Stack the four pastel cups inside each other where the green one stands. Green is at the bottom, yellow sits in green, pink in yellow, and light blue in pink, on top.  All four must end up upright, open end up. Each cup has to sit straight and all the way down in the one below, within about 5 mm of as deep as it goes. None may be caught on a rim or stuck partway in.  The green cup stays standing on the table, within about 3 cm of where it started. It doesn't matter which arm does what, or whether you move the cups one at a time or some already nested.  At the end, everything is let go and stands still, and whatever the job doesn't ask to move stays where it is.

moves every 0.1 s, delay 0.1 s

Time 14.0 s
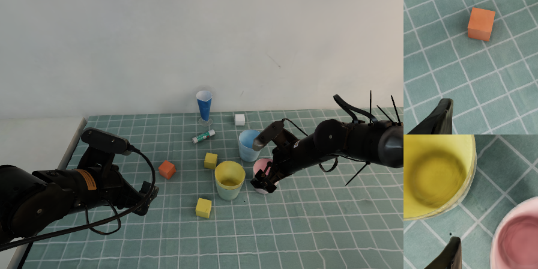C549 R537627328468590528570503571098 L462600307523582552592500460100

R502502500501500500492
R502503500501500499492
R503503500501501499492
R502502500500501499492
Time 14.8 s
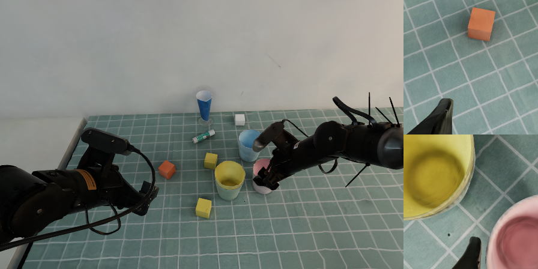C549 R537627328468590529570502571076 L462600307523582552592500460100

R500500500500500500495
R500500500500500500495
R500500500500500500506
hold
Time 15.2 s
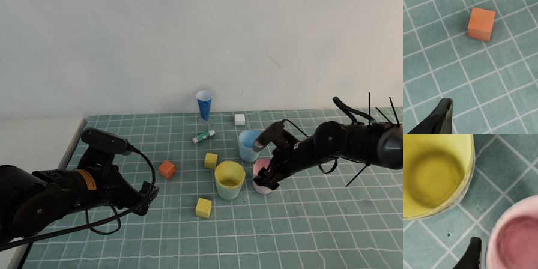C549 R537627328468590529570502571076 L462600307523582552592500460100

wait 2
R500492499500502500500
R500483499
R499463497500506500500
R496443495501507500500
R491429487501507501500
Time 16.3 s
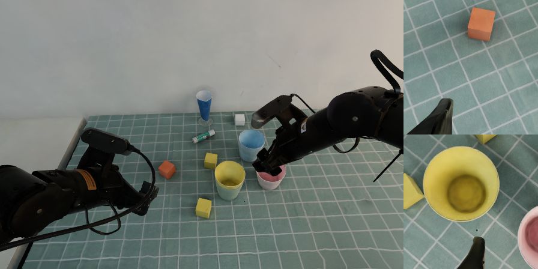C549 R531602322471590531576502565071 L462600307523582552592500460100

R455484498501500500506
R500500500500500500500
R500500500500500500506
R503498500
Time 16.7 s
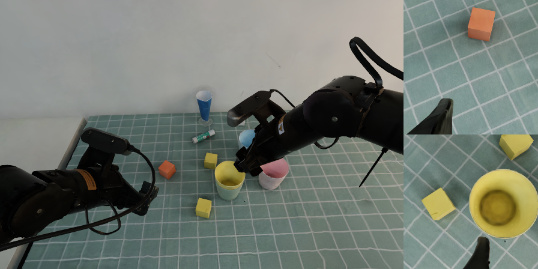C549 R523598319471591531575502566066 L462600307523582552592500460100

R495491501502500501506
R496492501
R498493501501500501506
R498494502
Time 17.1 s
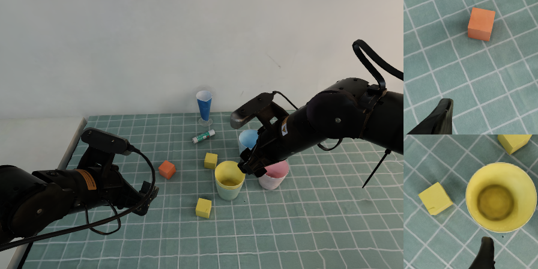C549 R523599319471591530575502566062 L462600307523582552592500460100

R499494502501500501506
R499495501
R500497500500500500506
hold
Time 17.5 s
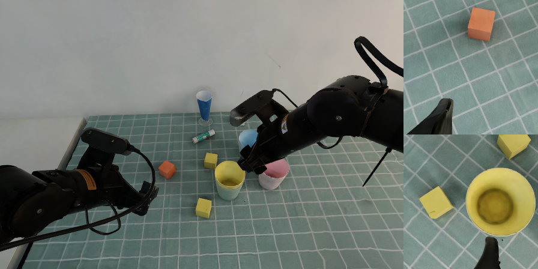C549 R522597319470590531575502566057 L462600307523582552592500460100

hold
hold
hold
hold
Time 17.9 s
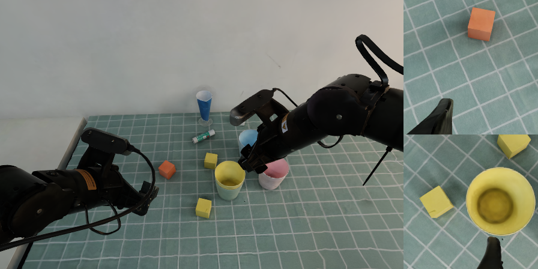C549 R522597319470590531575502566056 L462600307523582552592500460100

R507503502500502500540
R514507503501505500540
R530517506500510500531
R544524511501515500511
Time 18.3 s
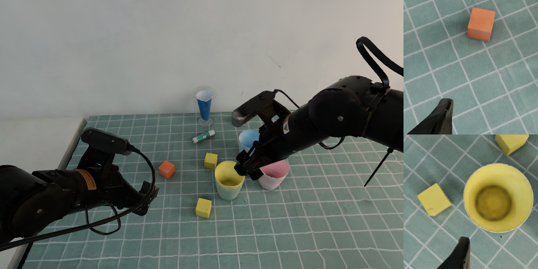C549 R525599319471591531576502565093 L462600307523582552592500460100

R551527514502519501500
R551528514502520501500
R540521511502516501500
R530515509502511501500
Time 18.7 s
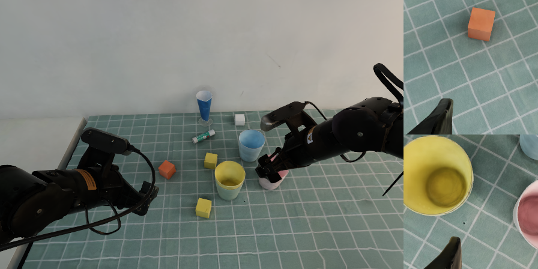C549 R540608322478591535587502549099 L462600307523582552592500460100

R516507506502506501500
R508502504502503501500
R504500502
R503500501
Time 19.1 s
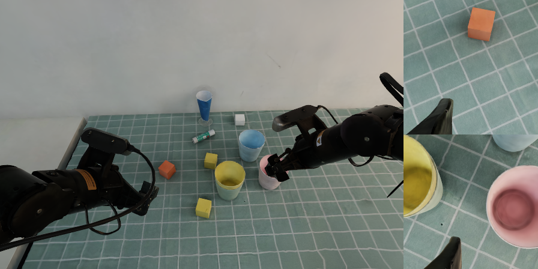C549 R545610323481591537590502543099 L462600307523582552592500460100

R503500501
R502500501
R502500501
hold
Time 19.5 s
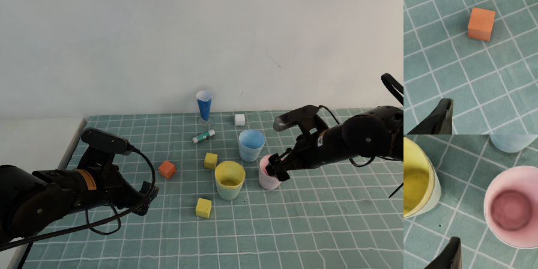C549 R546610323481590538591501543099 L462600307523582552592500460100

hold
hold
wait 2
R498506503
R496513506
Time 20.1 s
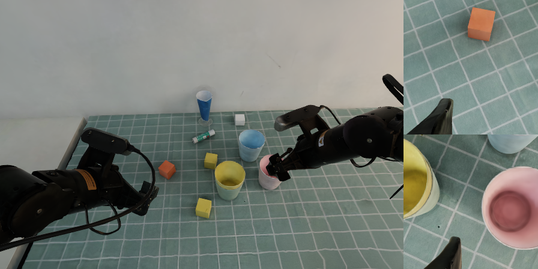C549 R546610324481590539591501542099 L462600307523582552592500460100

R492527512
R490540516
R490541515
R490535513
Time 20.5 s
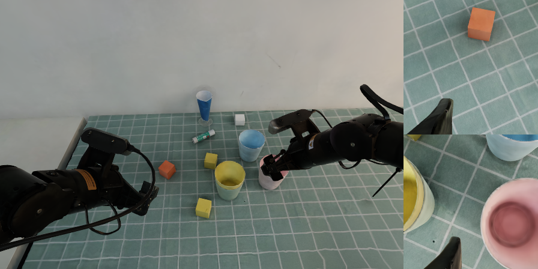C549 R544618328481590540591501542099 L462600307523582552592500460100

R492526509
R493521507
R495514504499500499495
R496510501499500499495
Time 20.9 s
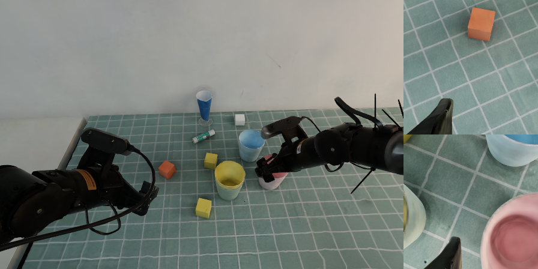C549 R543625331481590540591501541098 L462600307523582552592500460100

R497506499499500499492
R497505499499499499492
R497505499499499499492
R497505499499499499492
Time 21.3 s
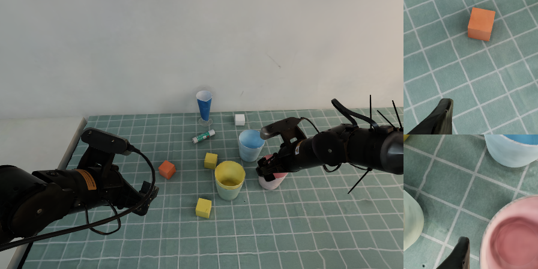C549 R543626332481590540591501541088 L462600307523582552592500460100

R497504499499499500492
R498502500500499500492
R499501500500500500492
R499500500500500500492
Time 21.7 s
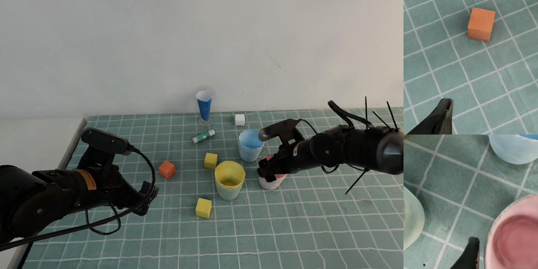C549 R542627331481590539591501541077 L462600307523582552592500460100

R499500500500500500492
R500500500500500500495
R500500500500500500495
R500500500500500500506
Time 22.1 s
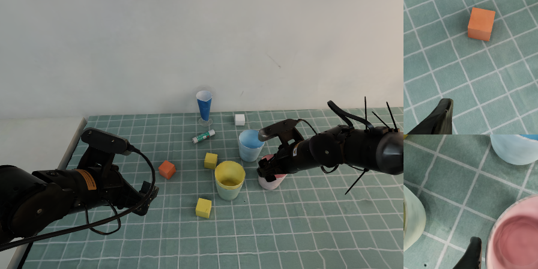C549 R542627331481590539591501541076 L462600307523582552592500460100

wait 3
R500491500
R500482499
R498462496500499500500
R497443493
R491431484501495500500
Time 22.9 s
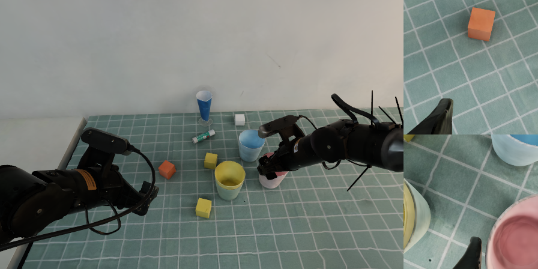C549 R541622331481591538591501542076 L462600307523582552592500460100

R487427474500493500500
R475442468500488500500
R466455466500486500500
R455474480500485500500
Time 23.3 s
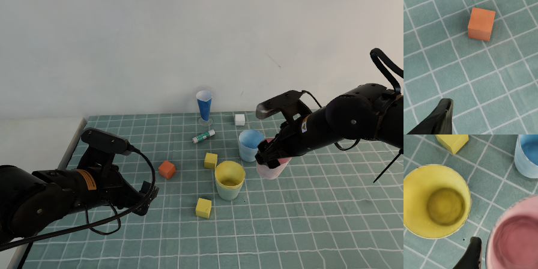C549 R534601324477590537586501551076 L462600307523582552592500460100

R448486493500487500500
R458494504500491499500
R469499508499495499500
R486500506
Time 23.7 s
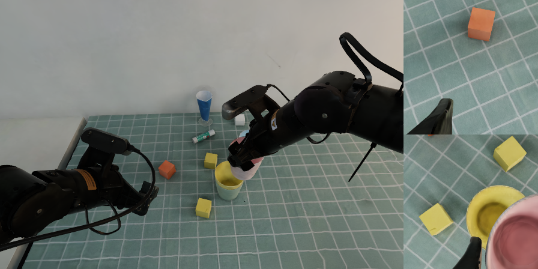C549 R518597322471590534578501563076 L462600307523582552592500460100

R496498503
R501498500
R501497499
R501497499
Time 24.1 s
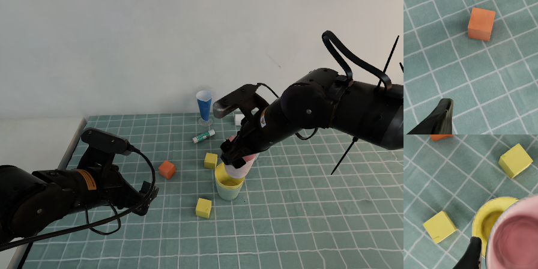C549 R516597324471590533577501564076 L462600307523582552592500460100

R501497499
R501498499
hold
hold
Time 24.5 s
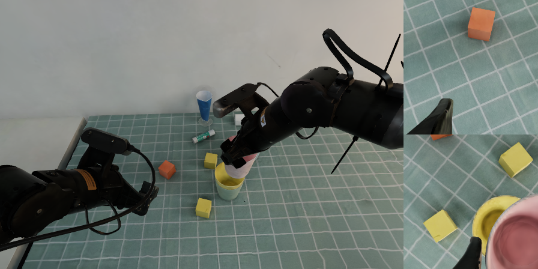C549 R516597323472590532577501563076 L462600307523582552592500460100

hold
hold
R492505502500498500500
R484512504500497500500
R485533504
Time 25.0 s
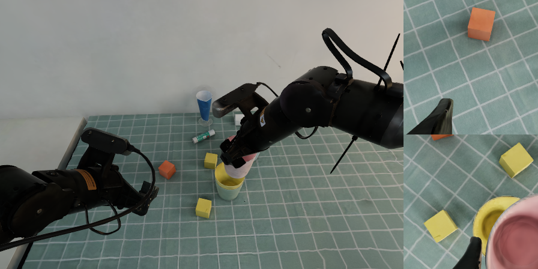C549 R515597324472590532577501564076 L462600307523582552592500460100

R490551503
R495551502
R498544501
R498531502
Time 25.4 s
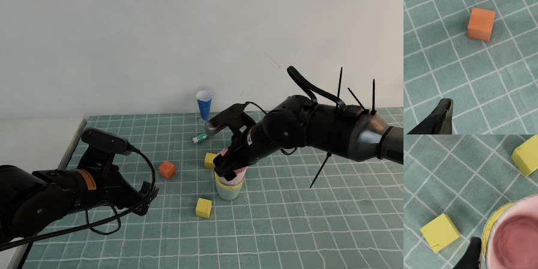C549 R512611324472591531576501565076 L462600307523582552592500460100

R498524502
R499516501501500501525
R500510500501500500525
R501506500501500500515
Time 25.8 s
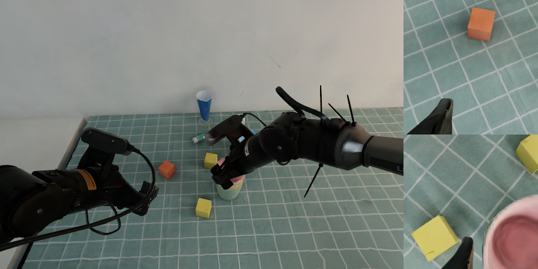C549 R512617324471590532576501565092 L462600307523582552592500460100

R501505500
R501505499
R501505499
R501505499
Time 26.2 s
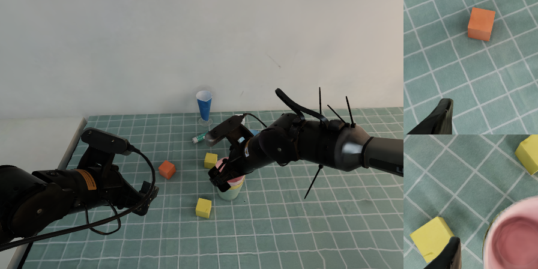C549 R512617324471590533576501565099 L462600307523582552592500460100

R500503500
hold
hold
hold
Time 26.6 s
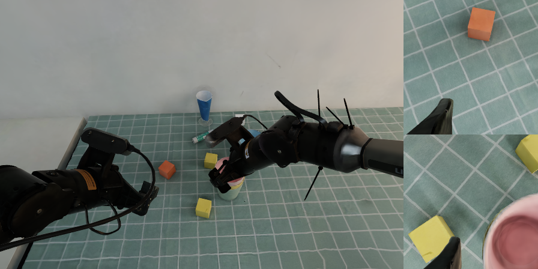C549 R512618324471590533576501565099 L462600307523582552592500460100

hold
R502490499500499500500
R504480497500498500500
R513467504
R521455512500500501500
R534462531500505501500
R544474545500509501500
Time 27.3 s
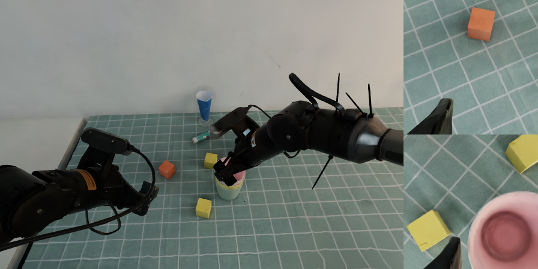C549 R516611327472590532575500566099 L462600307523582552592500460100

R550491553500510501500
R550505555499510500500
R538512542499507500500
R527513529499504500500
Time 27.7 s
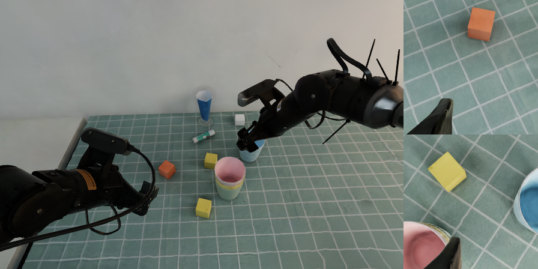C549 R531608343475590536583500556099 L462600307523582552592500460100

R513505515
R504498509
R501495506
R500494505
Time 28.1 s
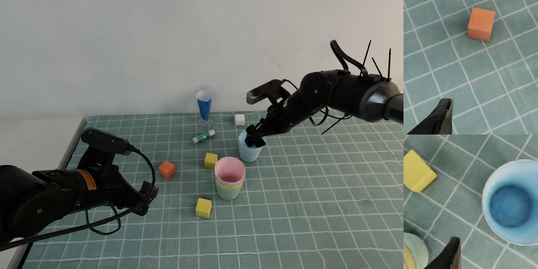C549 R536612347477591534584501555099 L462600307523582552592500460100

R501494504
R501496503
R501498502
R500498501
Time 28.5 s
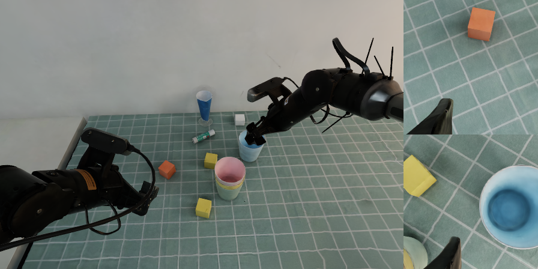C549 R536611348476590535584501555099 L462600307523582552592500460100

hold
hold
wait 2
R496510504
R491521508
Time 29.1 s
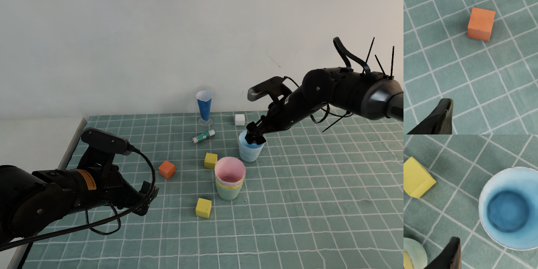C549 R536611349476590536584501555099 L462600307523582552592500460100

R486535514
R484544516
R484538513
R487528510
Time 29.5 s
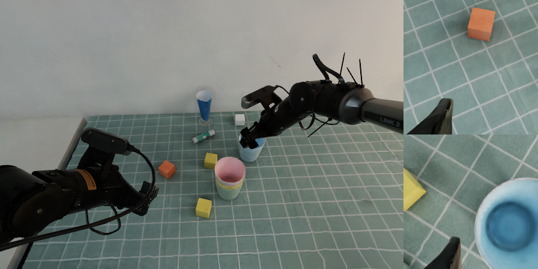C549 R534622353476591535584501554099 L462600307523582552592500460100

R491513505500499501495
R494504502500499501495
R495501500500499500492
R496501500500499500492
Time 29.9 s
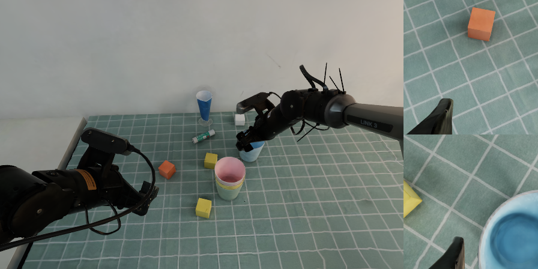C549 R532627355476590535584502554094 L462600307523582552592500460100

R497502499500499500492
R497502498500499500492
R497502498500499500492
R498502498500500500492
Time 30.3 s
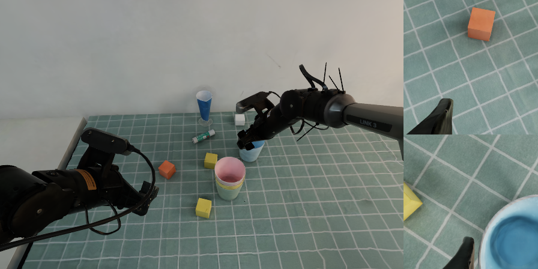C549 R532627356475590536584501554082 L462600307523582552592500460100

R499502498499500500492
R500502498499500500492
R501502499499500500492
R501502499499500500495
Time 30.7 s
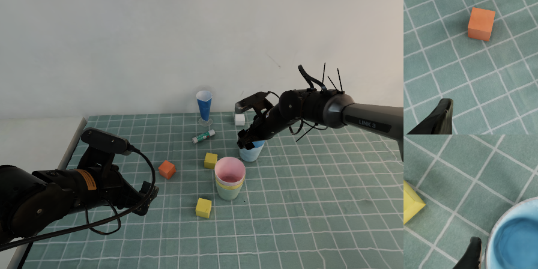C549 R531627356475590536584501555076 L462600307523582552592500460100

R501502499499500500495
R501502499499500499506
R501501499
hold
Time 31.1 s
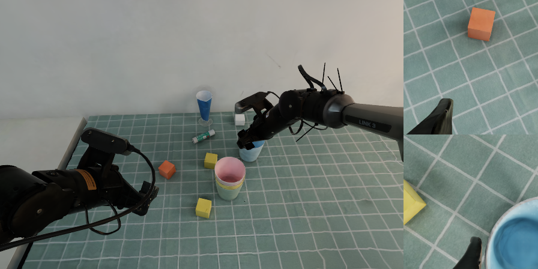C549 R531627356475590536584502555075 L462600307523582552592500460100

R501501499
hold
hold
hold
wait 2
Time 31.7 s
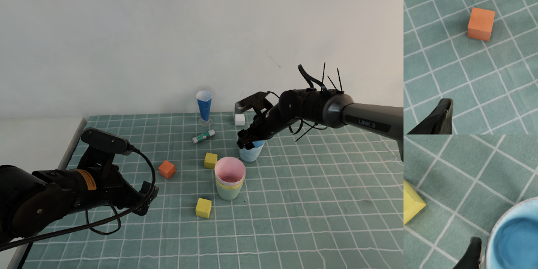C549 R531627356475590535584502555075 L462600307523582552592500460100

hold
R500491499500501500500
R500482499
R498459496501502500500
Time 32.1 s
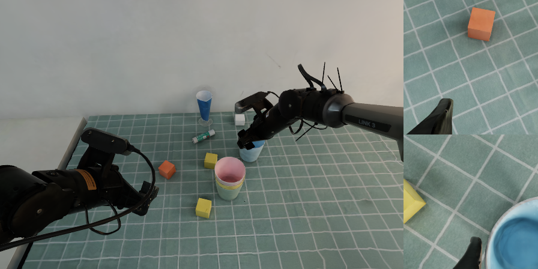C549 R531627356475590535584502554075 L462600307523582552592500460100

R496437494502503501500
R491418487504503502500
R488411480505502503500
R483424464504498502500
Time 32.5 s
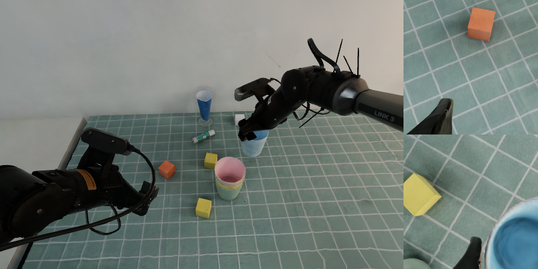C549 R530611352478592533585502552075 L462600307523582552592500460100

R479439452504495502500
R475461443503492502500
R474478439503491502500
R479489450502493502500
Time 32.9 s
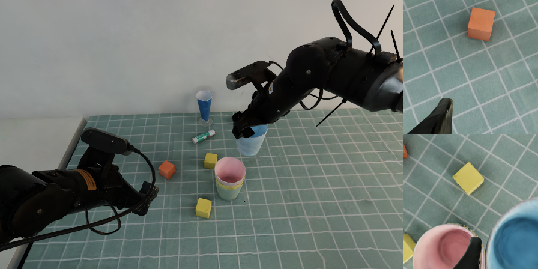C549 R523595336476591533582501557075 L462600307523582552592500460100

R485491464503495502500
R491490484504497503500
R495489496504499504500
R497488502504500504500
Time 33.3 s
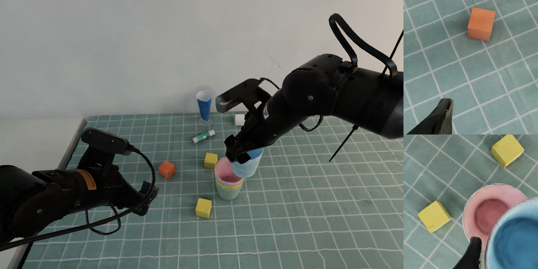C549 R519595324476592529578501562075 L462600307523582552592500460100

R497488503505500504500
R497488502505500504500
R497488502504500504500
R497491502503500503500
R498494501
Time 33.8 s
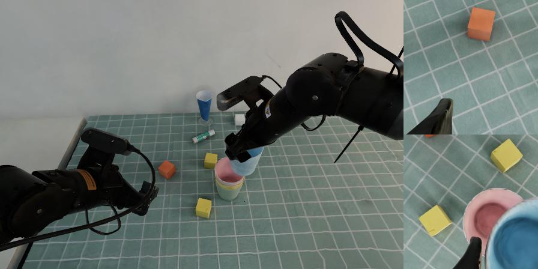C549 R518593324474591532578501562075 L462600307523582552592500460100

R498497501
R499498501
R499499500
hold
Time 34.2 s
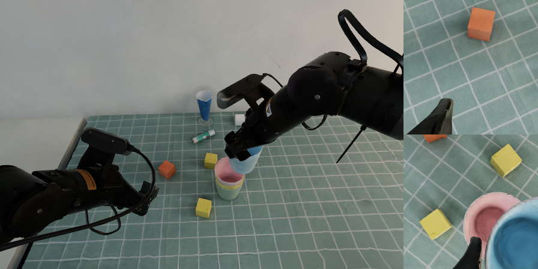C549 R518593324473591533578501562075 L462600307523582552592500460100

hold
R491501501500498500500
R482503502500497500500
R479516503500496500500
R481532503499496500500
R488546503
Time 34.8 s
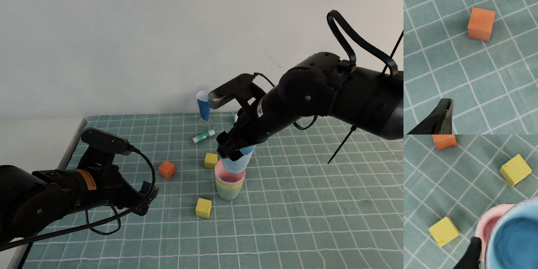C549 R514592325471590533577501564075 L462600307523582552592500460100

R495555501
R498548500
R499538500
R499528500
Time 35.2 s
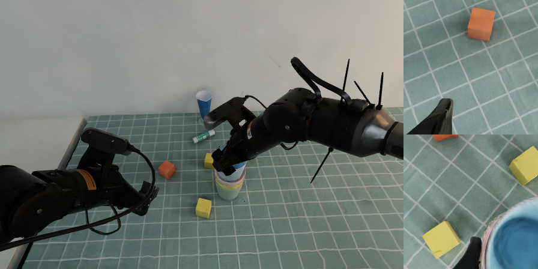C549 R511607325470590533576501565075 L462600307523582552592500460100

R499525500
R500519499499500498525
R500514499499500498525
R501511499499500498515
